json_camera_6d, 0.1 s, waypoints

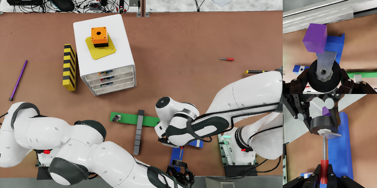R 224 281 931, 37 71 59, -83 -3 56, 16. L 202 373 900, 18 -44 88, -97 -23 8, 64. Camera 1039, -1 -36 -93
{"right": {"position": [0.224, 0.281, 0.931], "rotation": [-0.414, 0.700, -0.581, -0.831, -0.030, 0.555], "gripper": 0.016}, "left": {"position": [0.202, 0.373, 0.900], "rotation": [-0.168, 0.865, 0.472, -0.969, -0.232, 0.080], "gripper": 0.064}}

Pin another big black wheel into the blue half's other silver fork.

{"right": {"position": [0.221, 0.292, 0.926], "rotation": [-0.414, 0.702, -0.579, -0.831, -0.032, 0.555], "gripper": 0.000}, "left": {"position": [0.203, 0.374, 0.900], "rotation": [-0.163, 0.870, 0.465, -0.970, -0.228, 0.087], "gripper": 0.024}}
